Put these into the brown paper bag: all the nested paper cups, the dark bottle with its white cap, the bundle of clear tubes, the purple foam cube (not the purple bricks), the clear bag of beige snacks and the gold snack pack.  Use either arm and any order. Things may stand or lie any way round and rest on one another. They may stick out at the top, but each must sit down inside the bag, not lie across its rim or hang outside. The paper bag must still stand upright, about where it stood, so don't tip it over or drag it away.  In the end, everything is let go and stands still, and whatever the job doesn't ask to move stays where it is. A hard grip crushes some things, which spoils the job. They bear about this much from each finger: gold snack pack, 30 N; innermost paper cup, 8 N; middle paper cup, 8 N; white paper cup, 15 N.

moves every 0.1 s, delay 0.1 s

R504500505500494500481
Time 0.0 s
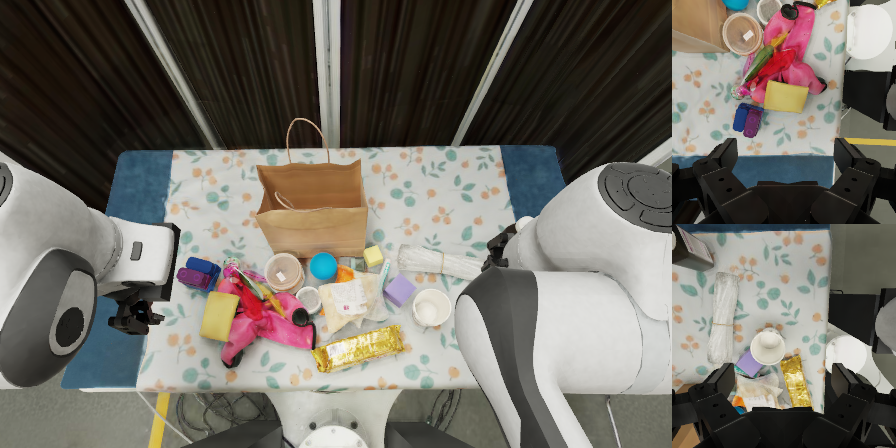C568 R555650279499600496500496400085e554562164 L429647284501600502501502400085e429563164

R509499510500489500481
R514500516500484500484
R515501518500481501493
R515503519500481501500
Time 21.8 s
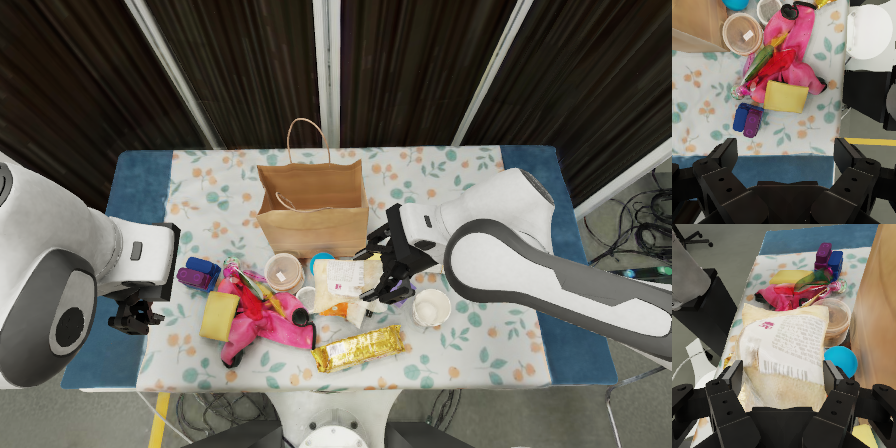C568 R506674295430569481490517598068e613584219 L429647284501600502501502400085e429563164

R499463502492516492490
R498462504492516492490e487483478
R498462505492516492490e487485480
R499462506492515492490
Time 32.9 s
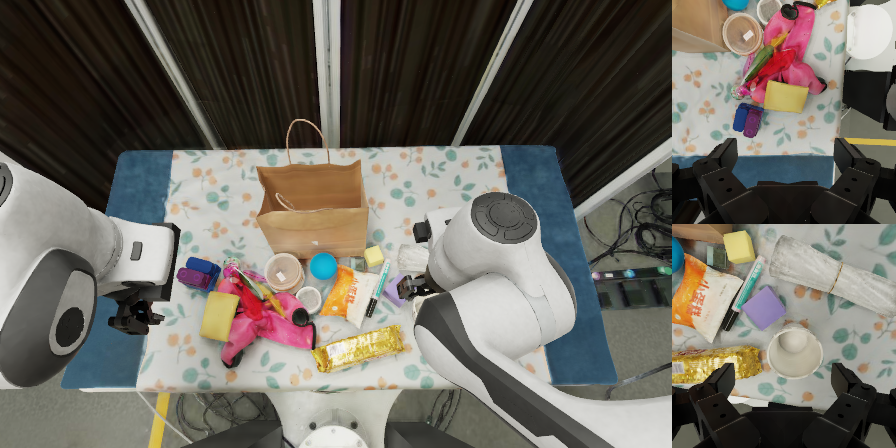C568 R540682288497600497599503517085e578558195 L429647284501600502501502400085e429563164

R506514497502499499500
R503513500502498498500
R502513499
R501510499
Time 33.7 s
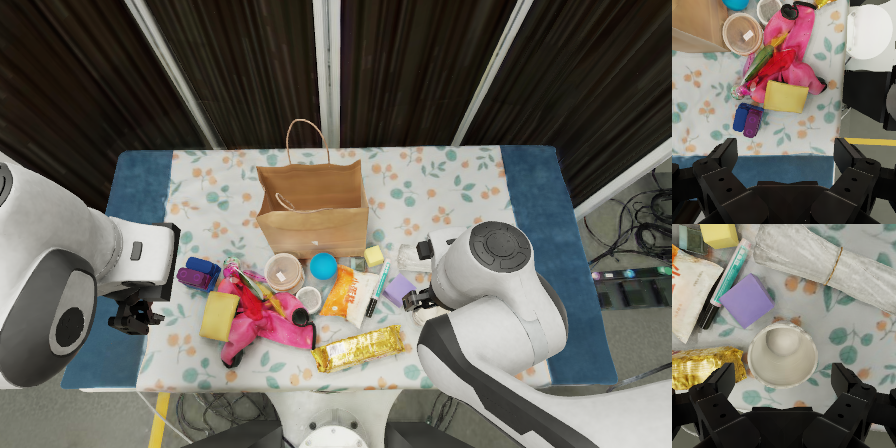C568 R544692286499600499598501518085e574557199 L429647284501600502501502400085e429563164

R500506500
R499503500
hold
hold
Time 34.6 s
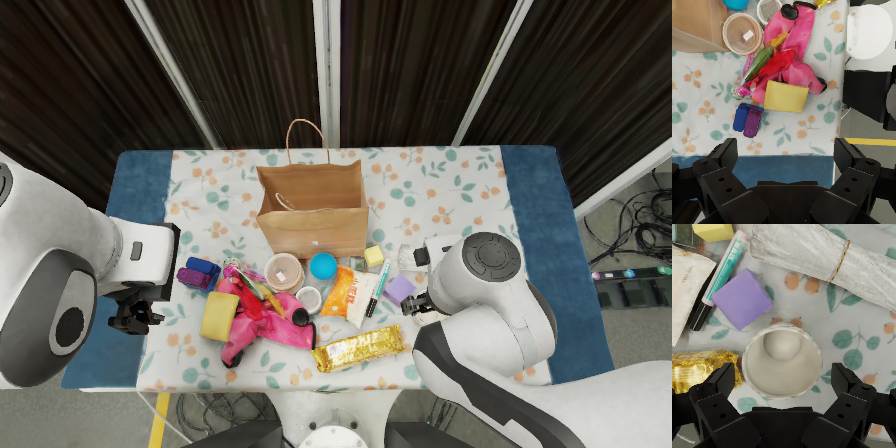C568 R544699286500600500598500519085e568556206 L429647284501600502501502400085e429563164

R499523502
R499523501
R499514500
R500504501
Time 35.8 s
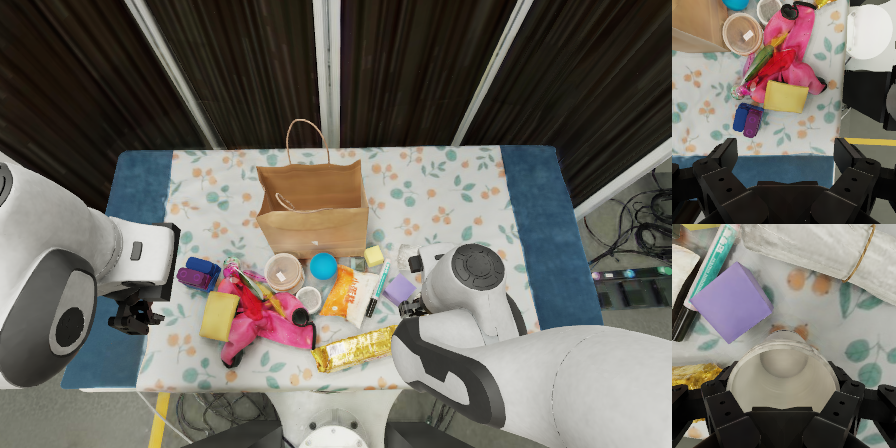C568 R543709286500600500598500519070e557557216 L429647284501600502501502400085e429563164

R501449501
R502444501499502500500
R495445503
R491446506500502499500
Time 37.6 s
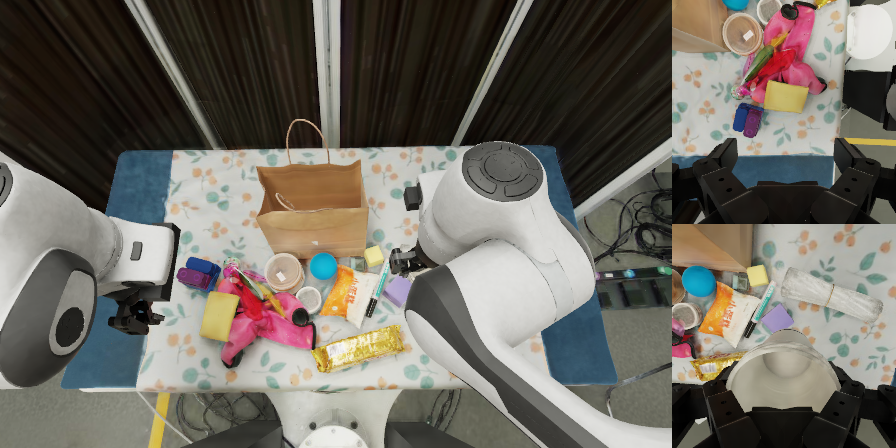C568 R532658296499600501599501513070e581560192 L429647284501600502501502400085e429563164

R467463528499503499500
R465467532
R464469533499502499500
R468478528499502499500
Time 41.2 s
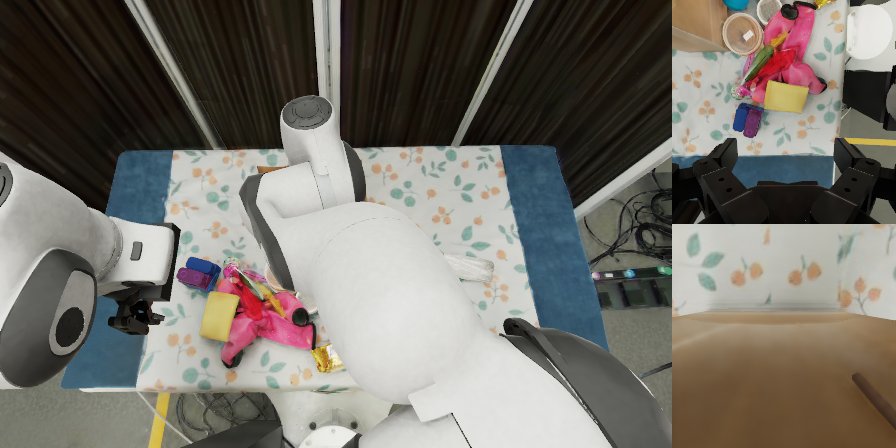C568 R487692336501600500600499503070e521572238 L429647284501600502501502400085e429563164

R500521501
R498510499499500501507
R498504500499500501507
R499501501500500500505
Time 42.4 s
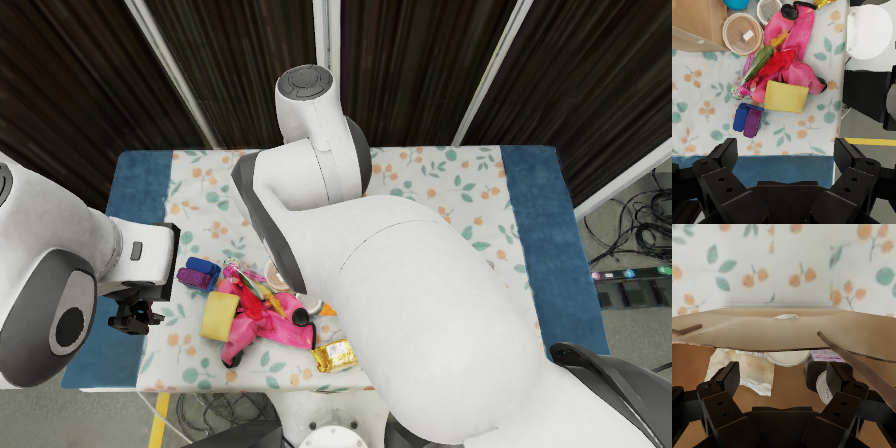C568 R487674336500600500600500503077e527566232 L429647284501600502501502400085e429563164

R500451497
R500457498
R500463498
R500482499
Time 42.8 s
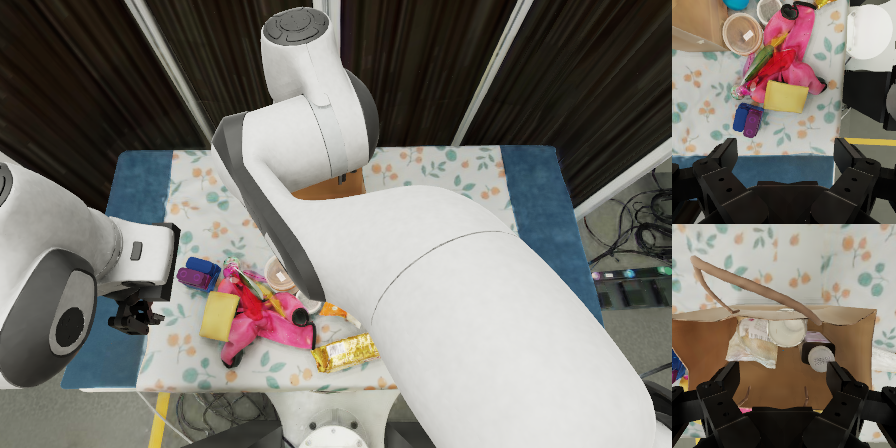C568 R487654336500600500600500503077e532562228 L429647284501600502501502400085e429563164

R500496499
R500504499
hold
hold
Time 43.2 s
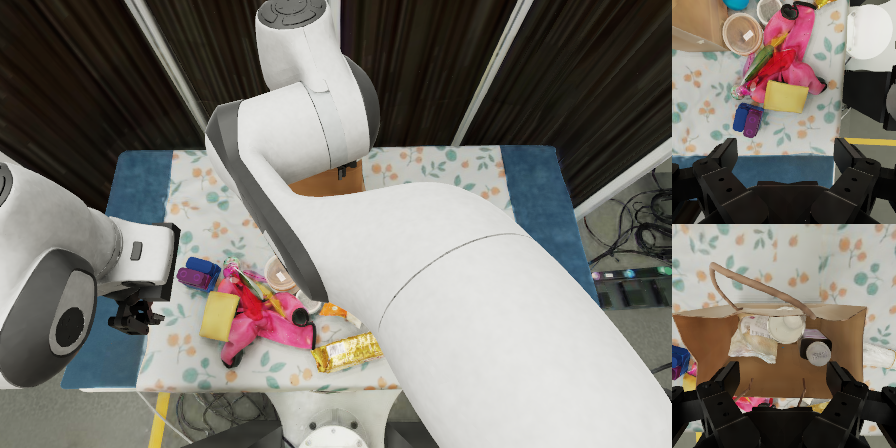C568 R487652335500600500600500503077e533562227 L429647284501600502501502400085e429563164

hold
hold
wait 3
R511494491500504500493
R521488482500507500493
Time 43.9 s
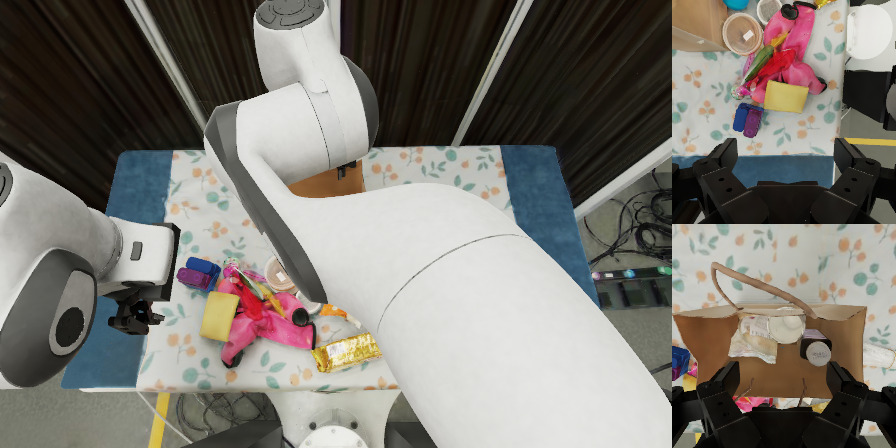C568 R487651335501600500600499502076e534561226 L429647284501600502501502400085e429563164

R528486475500508501495
R527490475500508501500
R525495477500508500500
R524499477501508499500
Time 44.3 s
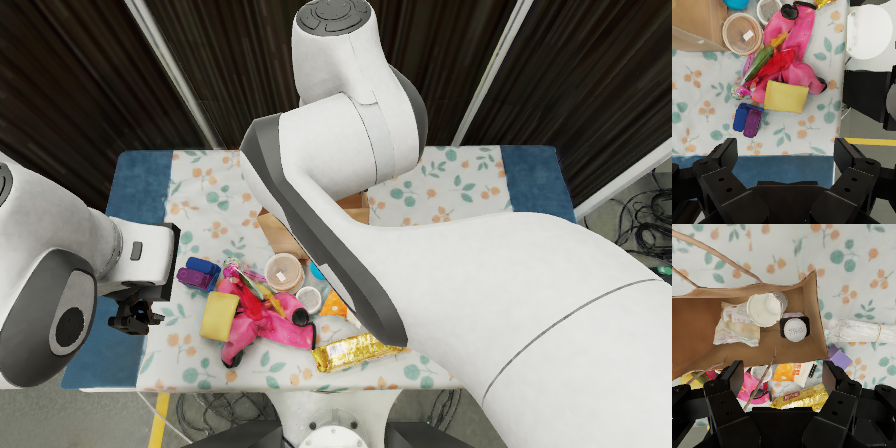C568 R498647326500600499599500490070e545557218 L429647284501600502501502400085e429563164

R525501476501508500500
R526504476500508500500
R526510478500508500500
R524514480501508500500
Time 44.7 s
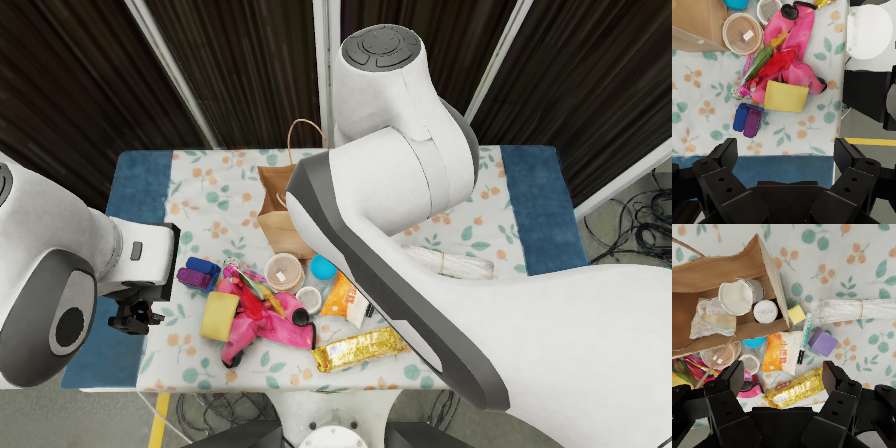C568 R509647316500600499597499477070e557555210 L429647284501600502501502400085e429563164

R522518480501508500500
R521521482501508500500
R519523484501508500500
R517527485501508500500
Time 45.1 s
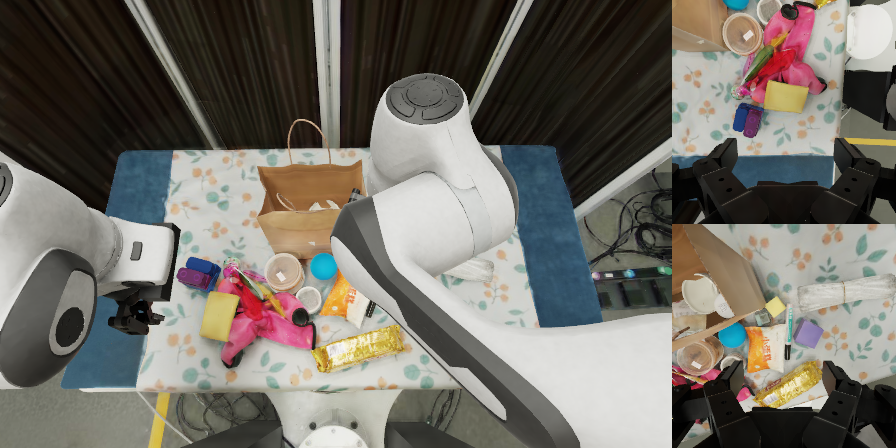C568 R519655308500600499594499466070e565555204 L429647284501600502501502400085e429563164

R515529486501508500500
R513529489501508500500
R512531491501508500500
R507518496501505500500
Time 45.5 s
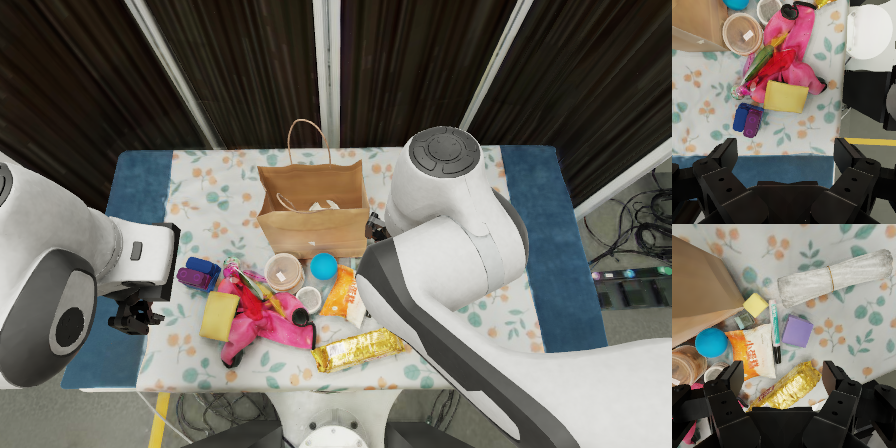C568 R525668302500600500589499454070e567555202 L429647284501600502501502400085e429563164

R506520497501505500500
R506525497500507500500
R509537494500508500500
R506537496501508501500
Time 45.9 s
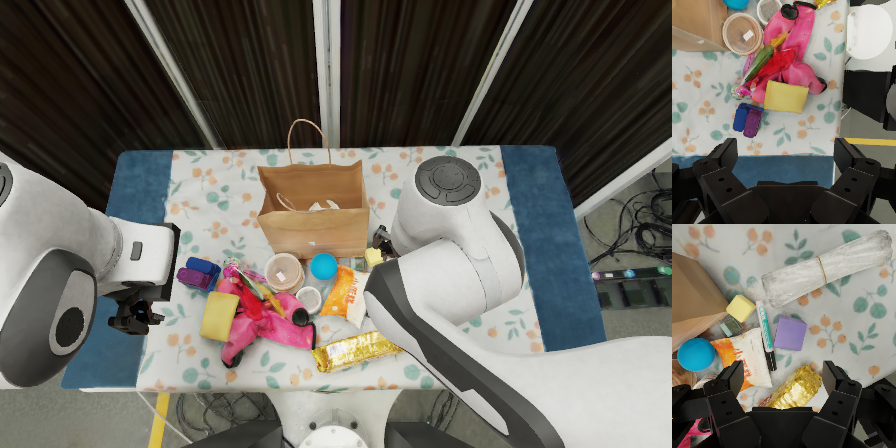C568 R528678300501600499584499446070e565555204 L429647284501600502501502400085e429563164

R503531498501508501500
R503527499500507500500
R502522500500505500500
R500516501500504500500
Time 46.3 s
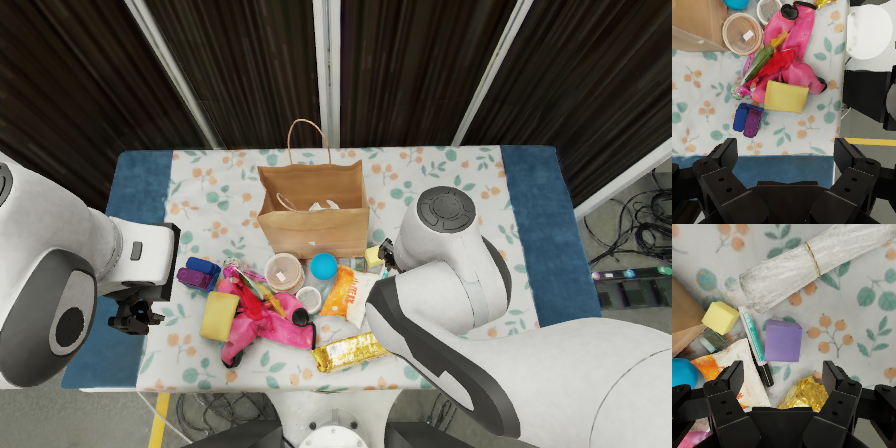C568 R530691298501600500578499438070e558555211 L429647284501600502501502400085e429563164

R500513500500503501500
R500512501500503500500
R500510501
R499508501501502500500
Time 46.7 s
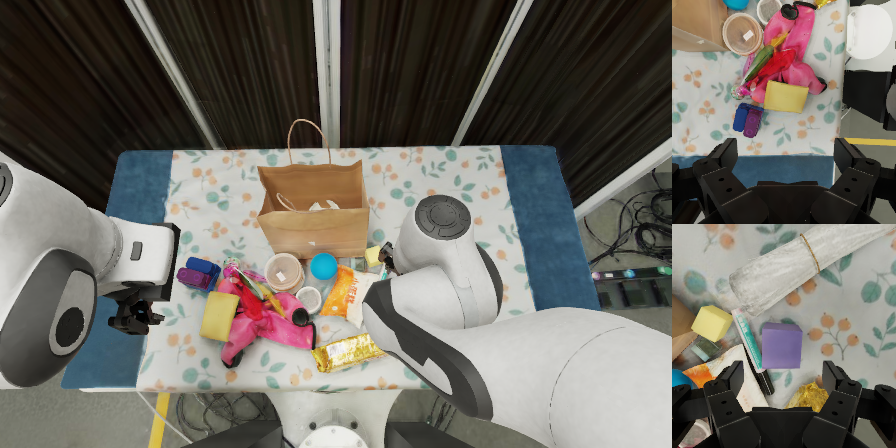C568 R530696298501600499575499434070e554556215 L429647284501600502501502400085e429563164

R499507502
R500508501500502501500
R500508501
R500505502500501500500
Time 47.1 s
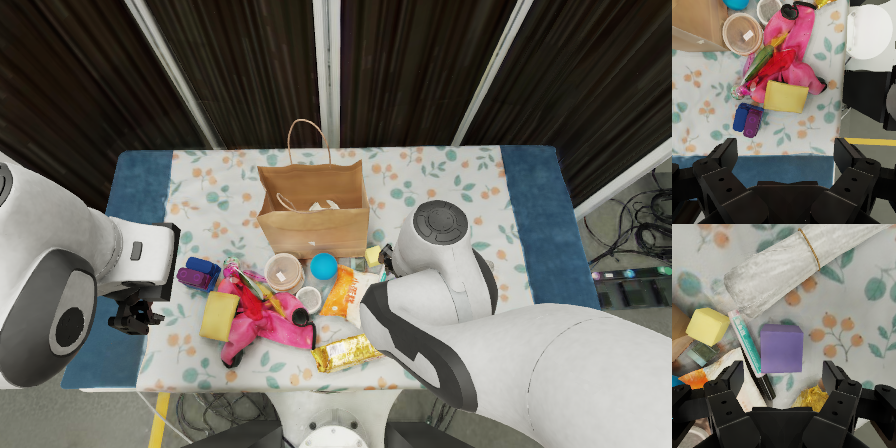C568 R530699298500600500574500432070e552556217 L429647284501600502501502400085e429563164

R500502502
hold
hold
hold
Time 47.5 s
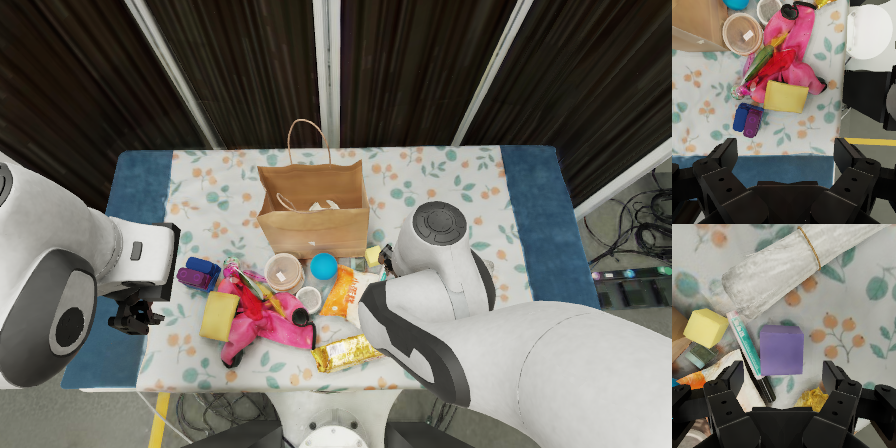C568 R530700298500600500573499432070e550557218 L429647284501600502501502400085e429563164

R500509502
R499517502
R499522501
R498521501
R499518501
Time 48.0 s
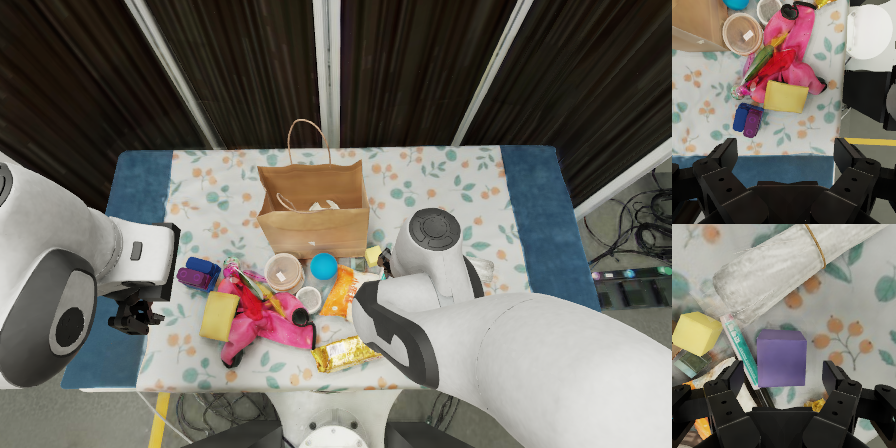C568 R530707298501600500573499432070e544558223 L429647284501600502501502400085e429563164

R499518502
R499511502500500501460
R499504501500500501460
R500499501500500501460
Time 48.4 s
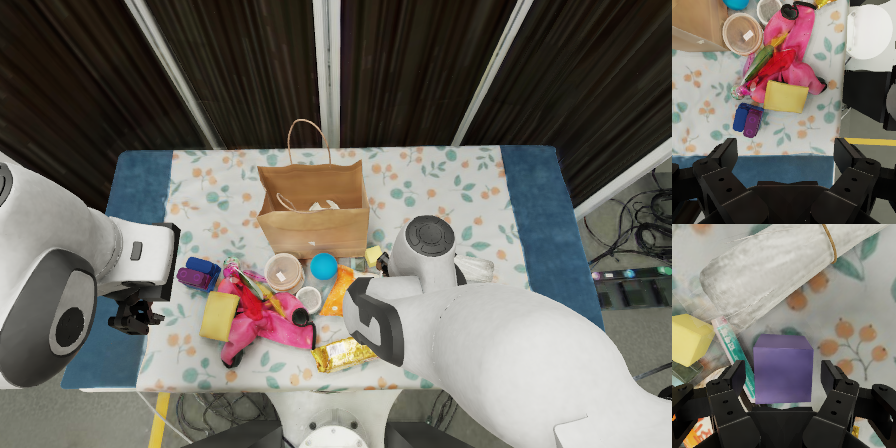C568 R530713298501600500573499432063e538561228 L429647284501600502501502400085e429563164

R500499500500500500460
R499500499500500500460
R499500499500500500460
R500486499500500500460
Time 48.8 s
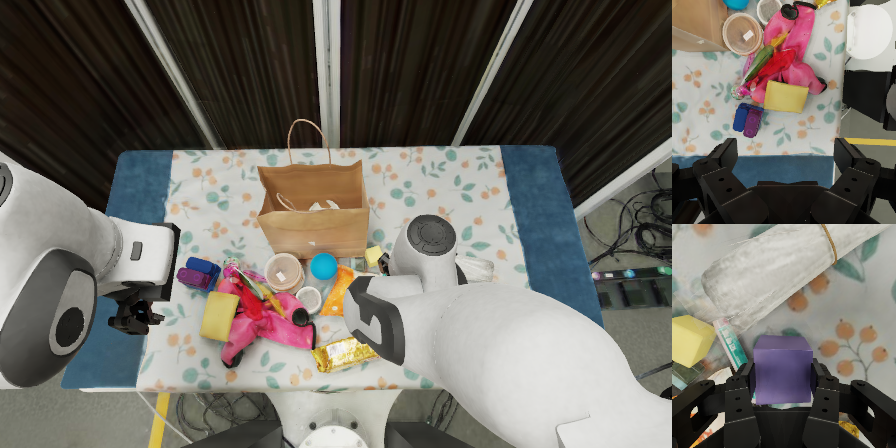C568 R530713299500600500573500432044e539561227 L429647284501600502501502400085e429563164

R500472499500500500460
R500455500
R501450500
R500448501501495500490
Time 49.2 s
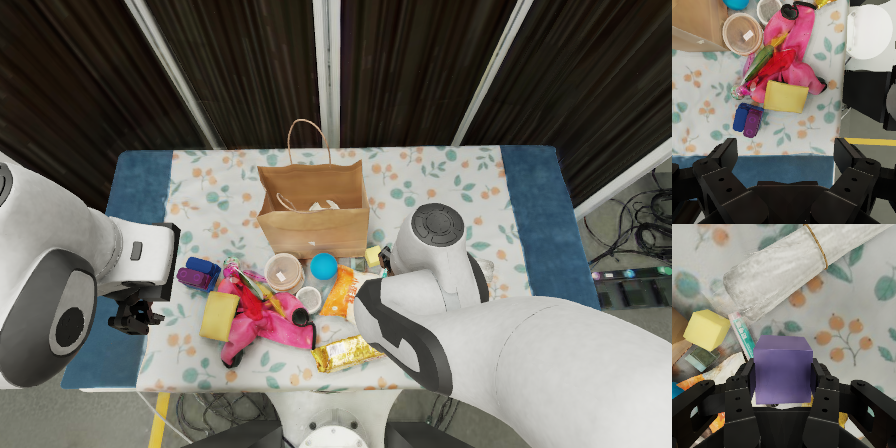C568 R529700299499600500573500432044e550557218 L429647284501600502501502400085e429563164

R497448502501491502490
R496449503502491503490
R495449504502490502490
R491450506502490502490
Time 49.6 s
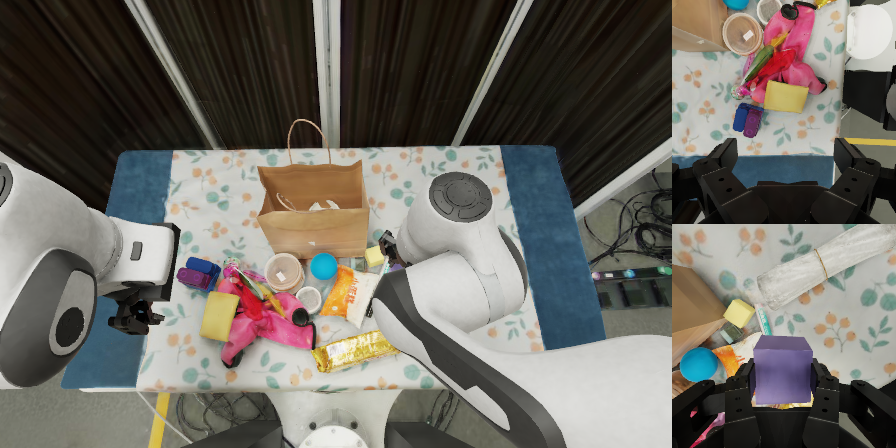C568 R528678300496600503581505441044e567556204 L429647284501600502501502400085e429563164

R489451508501490503490
R486453512501490503490
R482454513501490503490e500500497
R481462512501492502490e495499501
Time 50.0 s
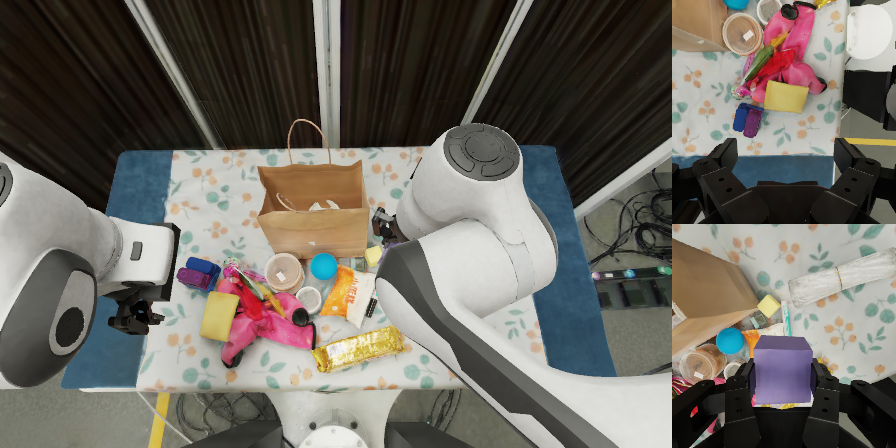C568 R523657304491599505589510455044e573557197 L429647284501600502501502400085e429563164

R484469511500493502490
R493487507500496501490
R498497503
R501503499
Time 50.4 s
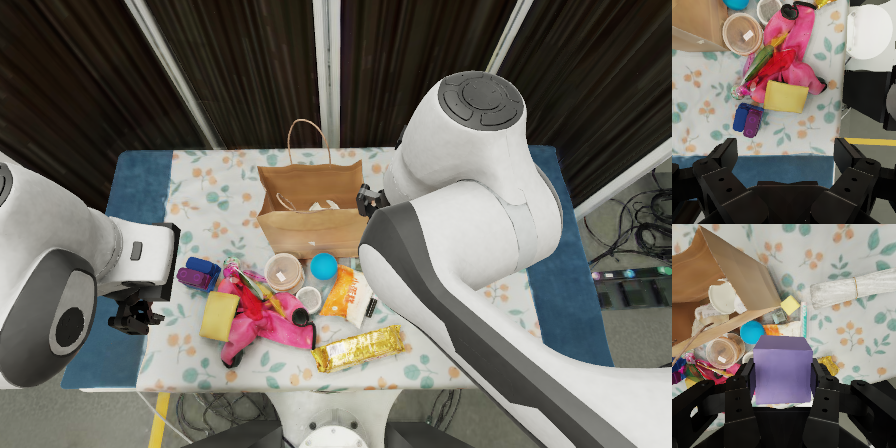C568 R517647308489599505592512462044e572557198 L429647284501600502501502400085e429563164

hold
hold
hold
hold
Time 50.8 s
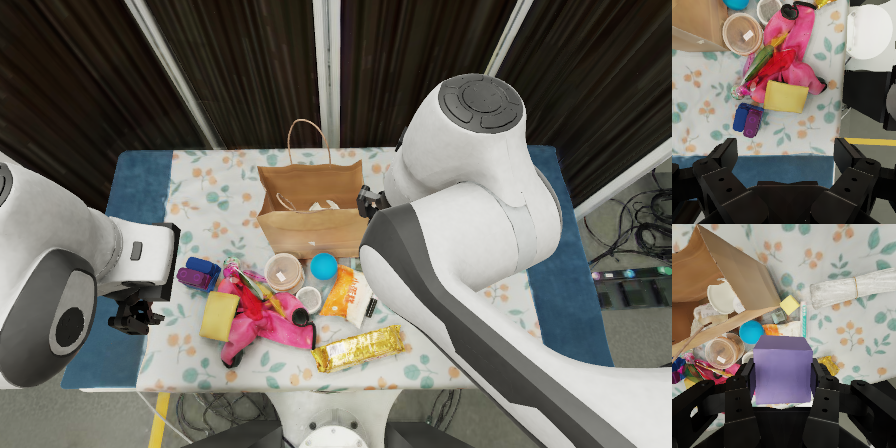C568 R517647308488599505592513462044e572556198 L429647284501600502501502400085e429563164

hold
R492489506500497501490
R483478512501494502490
R472468521501492503490
R467468525501490503490
R468477525501491502490
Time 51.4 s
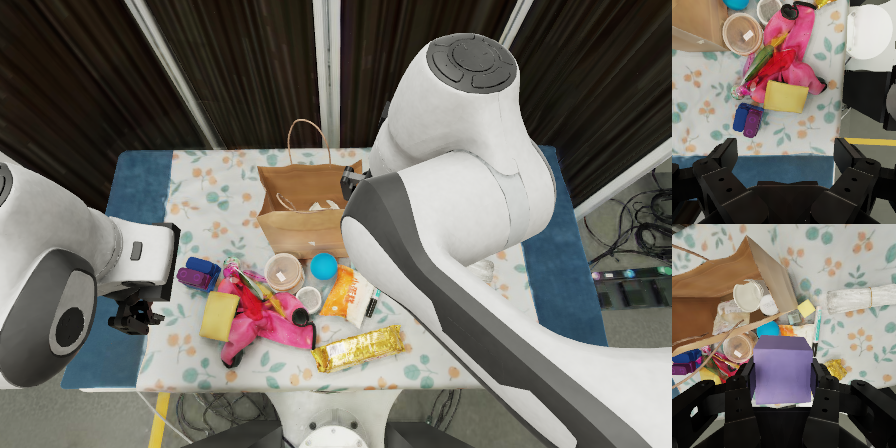C568 R509638313485599506595516472044e569556202 L429647284501600502501502400085e429563164

R472484521500493502490
R474488519500493502490
R473490521501493503490
R471494522501493503490
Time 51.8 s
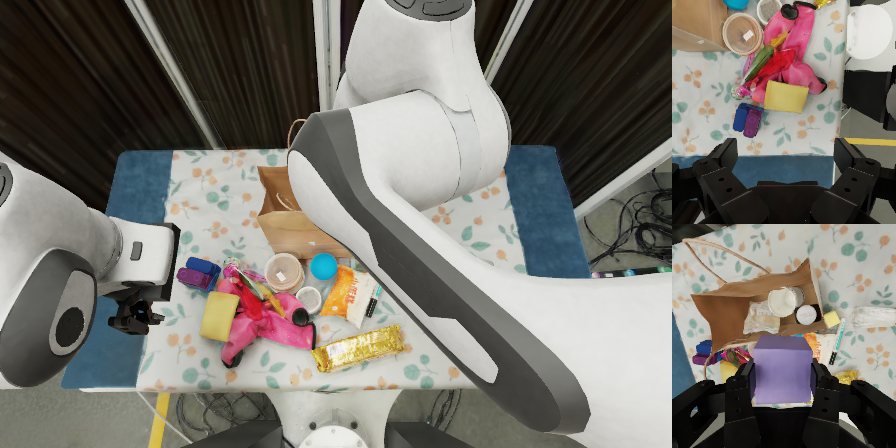C568 R497631322481598506597519483044e559555210 L429647284501600502501502400085e429563164

R471499522501493502490
R472506522501493502490
R472512520501493503490
R477516517500494503490
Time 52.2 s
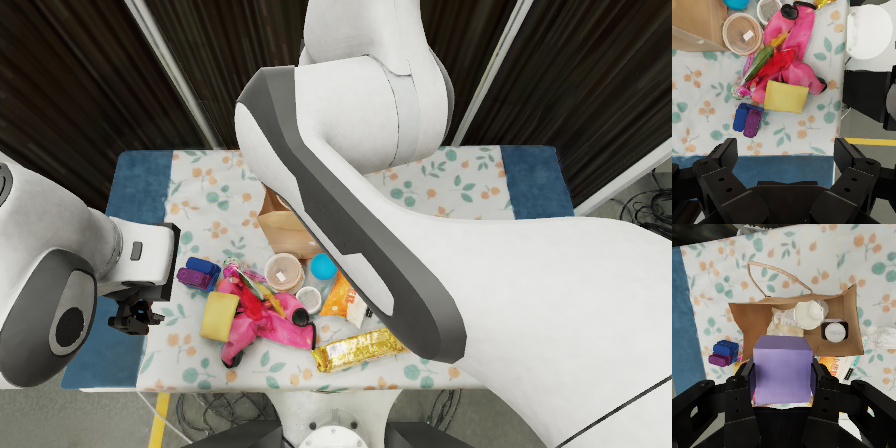C568 R485631330478597505597523494044e548556217 L429647284501600502501502400085e429563164

R484522513501495502490
R488527509501495502490
R492529507501496502490
R494531505
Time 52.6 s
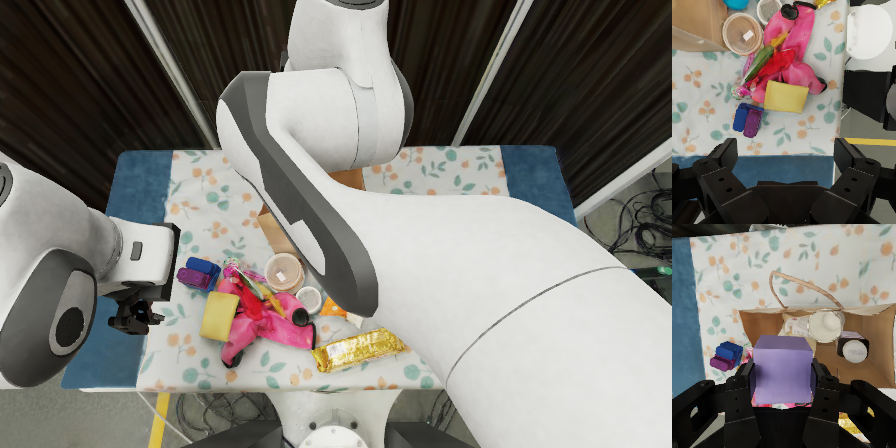C568 R479641335475597505597525502044e539559222 L429647284501600502501502400085e429563164

R495531503
R496536502
R496537503
R496536503
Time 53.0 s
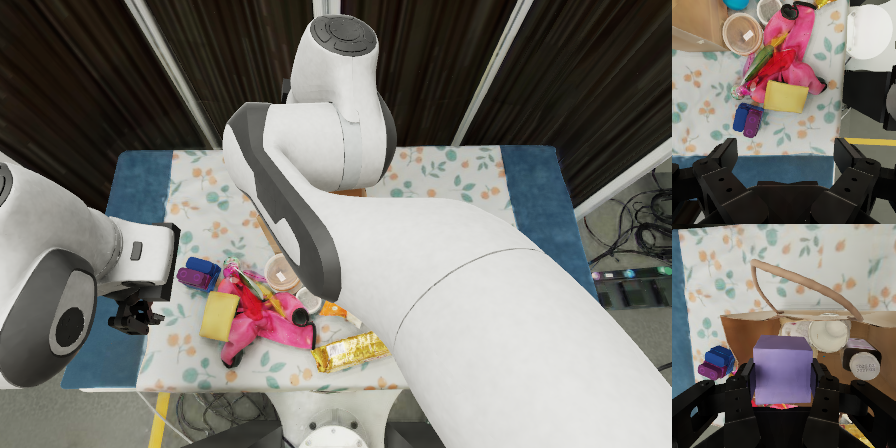C568 R478655336475597504597525503044e534561225 L429647284501600502501502400085e429563164

R496535502
R497521502
R497521502
R496525502
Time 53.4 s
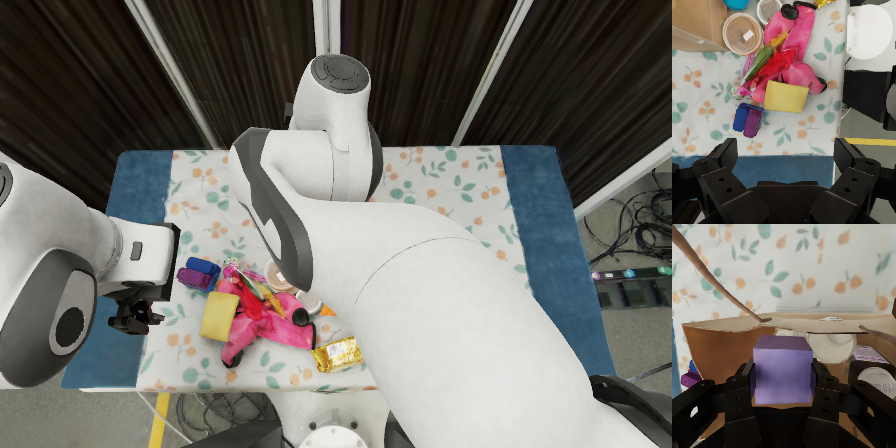C568 R477667336475597505597525503044e528564229 L429647284501600502501502400085e429563164

R497539503
R496541504
R495535503e491511516
R496528502e495509514
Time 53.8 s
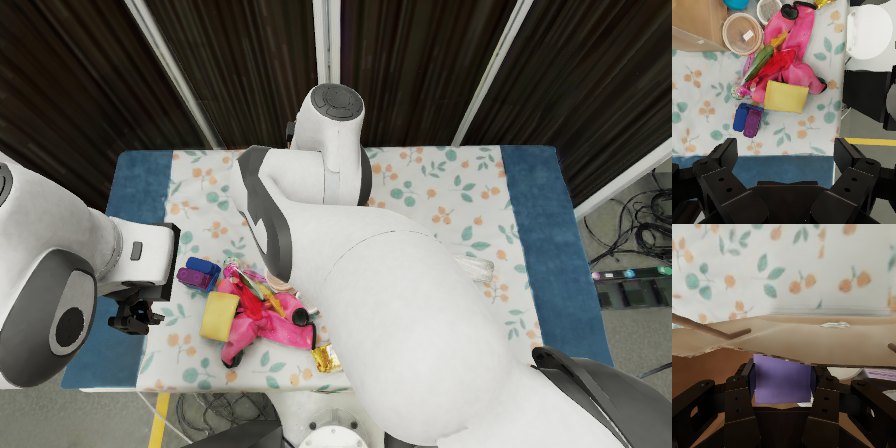C568 R476681337475597504597525503044e523568233 L429647284501600502501502400085e429563164

R498524502
R497520502
R496517502
R501519501
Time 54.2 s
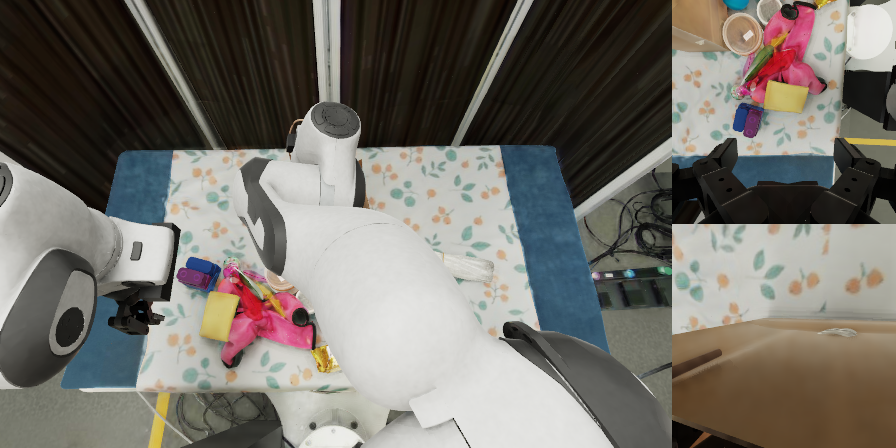C568 R474689338474596505596526503044e521571237 L429647284501600502501502400085e429563164

R504517500499500499514
R502512500500500500511
R500507497499500500511
R500505499500501500506
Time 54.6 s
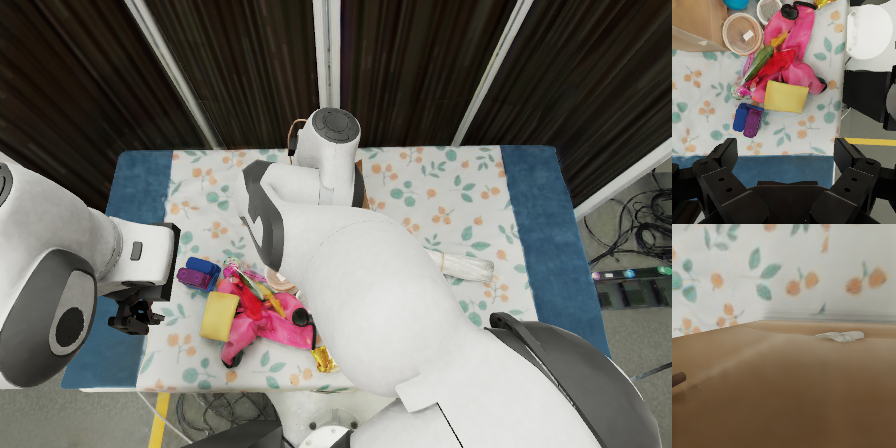C568 R475694338474597504597526503052e520572238 L429647284501600502501502400085e429563164

R501481501
R502463499
R504445495
R505444495
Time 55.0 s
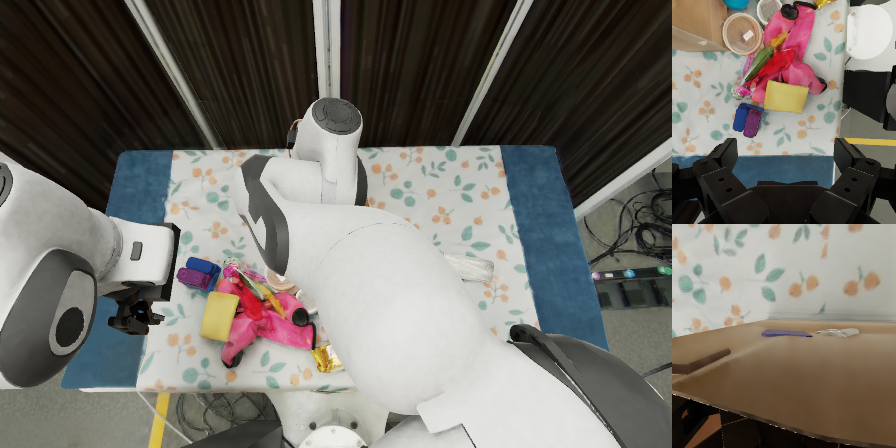C568 R475684338474596505596526503056e523569235 L429647284501600502501502400085e429563164

R505446496
R505446496
R505449496
R504454497
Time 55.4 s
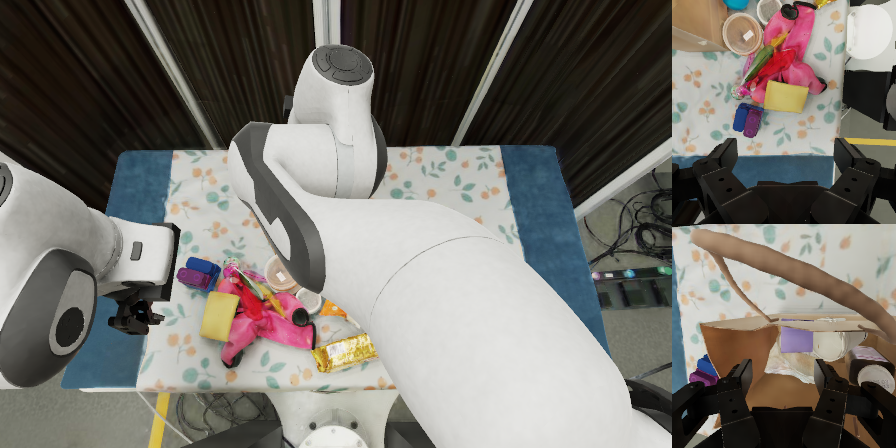C568 R477660336474596505596526503056e532562227 L429647284501600502501502400085e429563164

R502478499
R500496500
R499507500
R499502501
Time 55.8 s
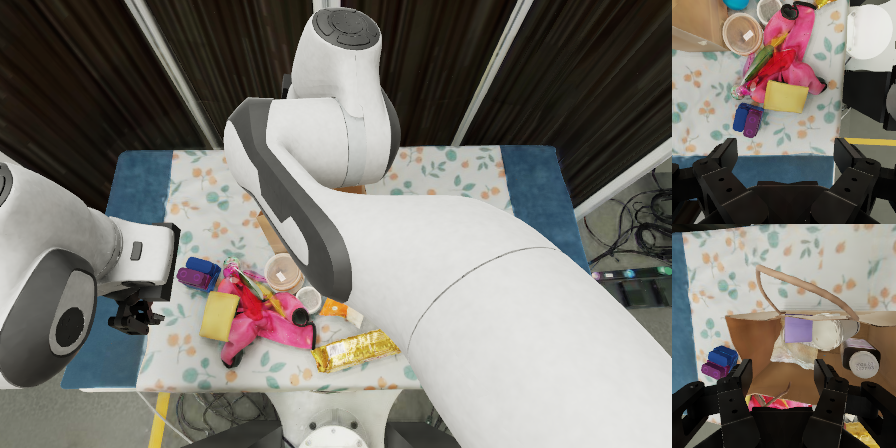C568 R478651336474597505597526503056e536560225 L429647284501600502501502400085e429563164

R499499500
hold
hold
hold
R507499489496504501519
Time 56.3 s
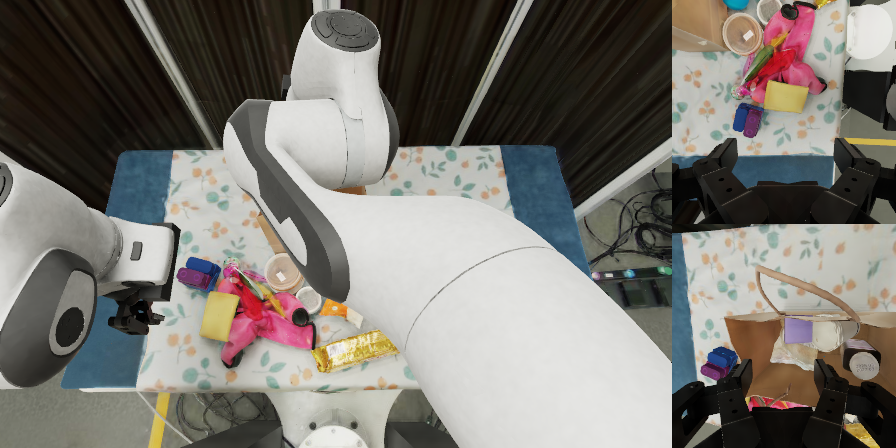C568 R478651336474596505597526503056e537560224 L429647284501600502501502400085e429563164

R515498478493508502519
R523498471492510504516
R524500471493510504508
R519503475493509502500
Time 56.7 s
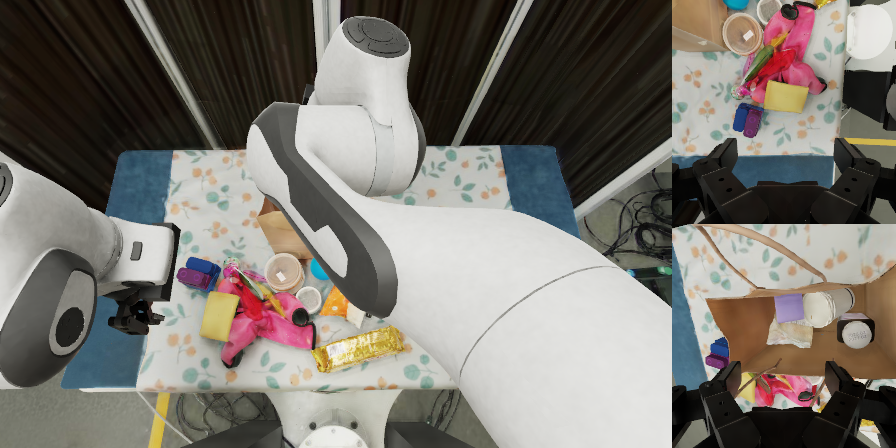C568 R484651327470596499595529488074e543558220 L429647284501600502501502400085e429563164

R518505476493509502500
R520506475493510502500
R521507476494509503500
R520508477494509503500
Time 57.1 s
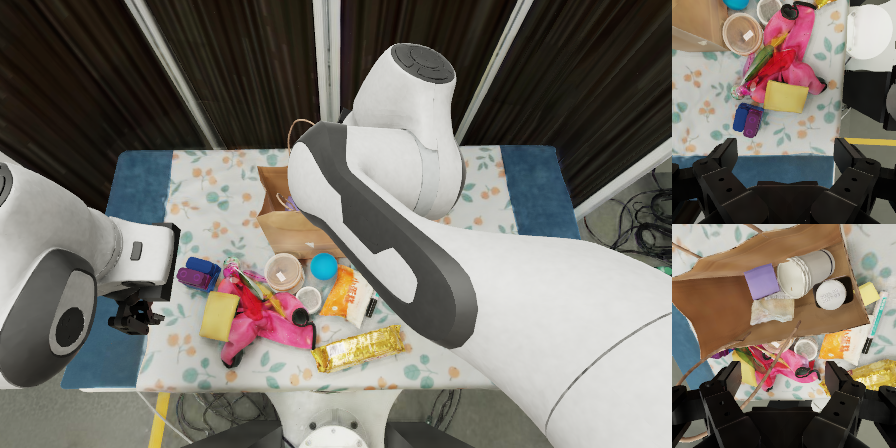C568 R492653317466594493591530471074e552556215 L429647284501600502501502400085e429563164

R519511477493510502500
R518512477493509502500
R518512478493509503500
R518513478493511504500
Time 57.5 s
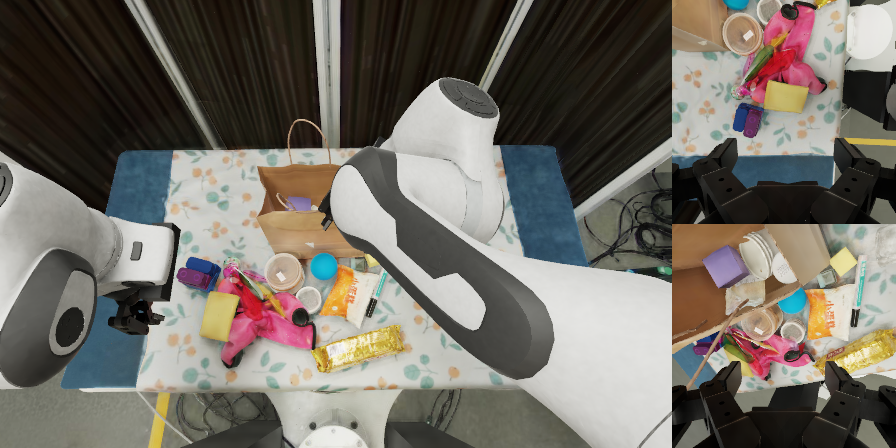C568 R500658307462592488585529456074e560555209 L429647284501600502501502400085e429563164

R517514479493509503500
R517515479494509503500
R516516479493511503500
R516517480493510503500
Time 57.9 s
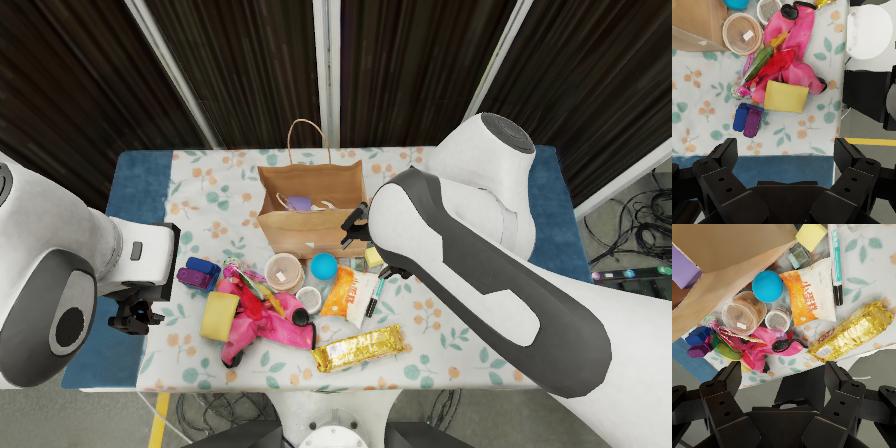C568 R508664298456588484576527440074e565555205 L429647284501600502501502400085e429563164

R516518481494509503500
R515518482493510503500
R515519482494509503500
R515520482494509503500
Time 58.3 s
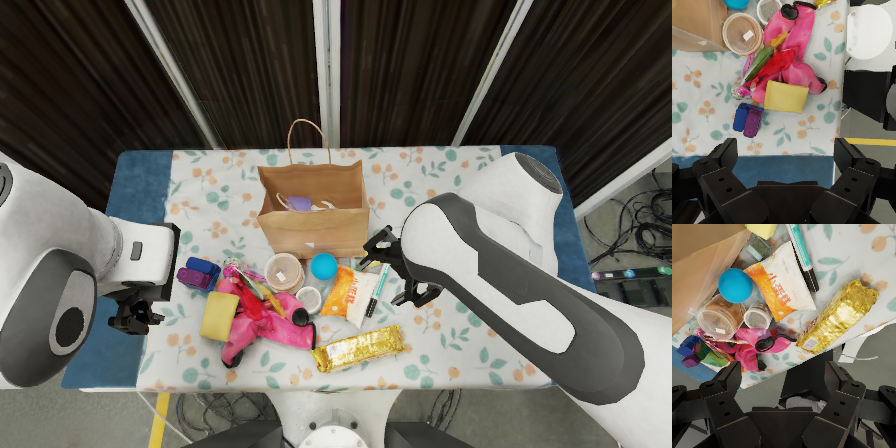C568 R515672290450584481565522427074e569556202 L429647284501600502501502400085e429563164

R513521482493510503500
R513522483493510503500
R512524485494510503500
R512525485493510503500
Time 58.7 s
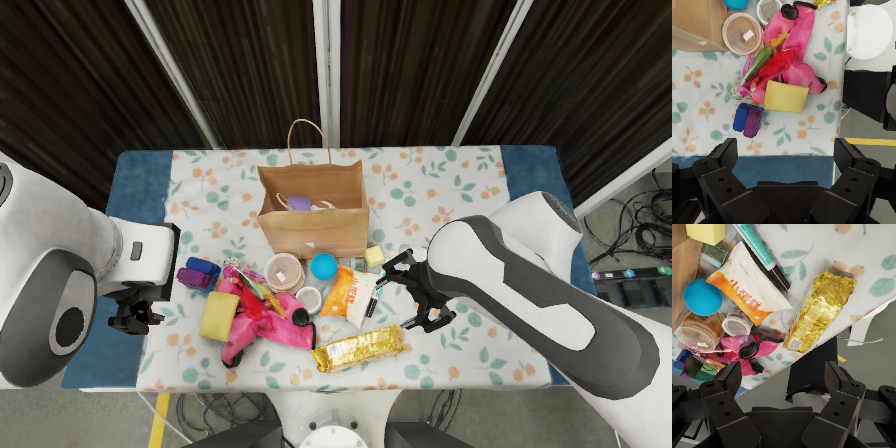C568 R520680282443580480552516416074e570556202 L429647284501600502501502400085e429563164

R511525485493509502500
R509525488494508502500
R505523490495508503500
R505524490495508503500
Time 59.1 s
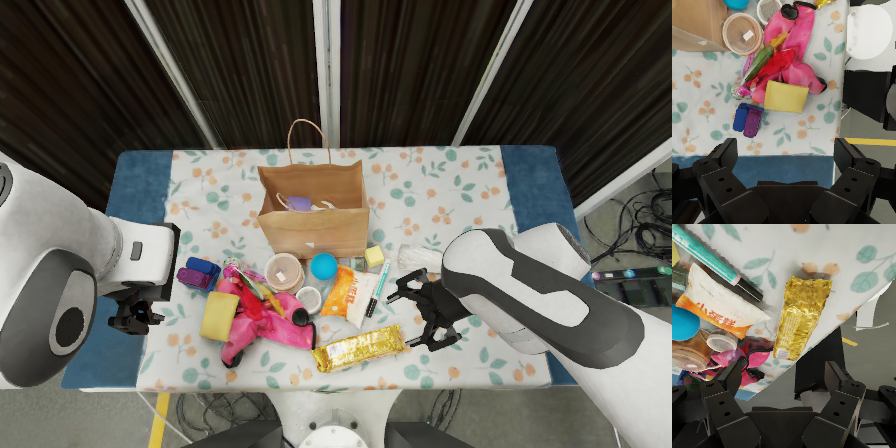C568 R524690276438576480540509409074e567556207 L429647284501600502501502400085e429563164

R504518493496506502500
R501513497497504501500
R498511498497503501500
R498511499498503501500
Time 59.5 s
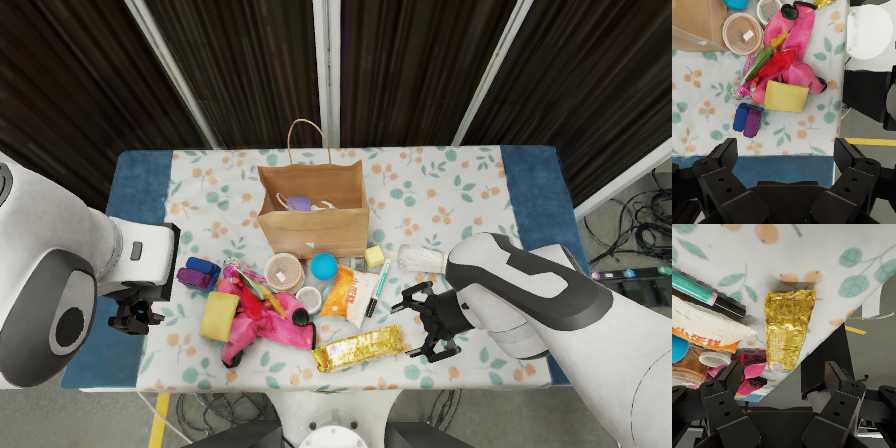C568 R525697273434573481531504405074e561556214 L429647284501600502501502400085e429563164

R499509500499503501500
R500507500499502501500
R499506499498502501500
R499507499
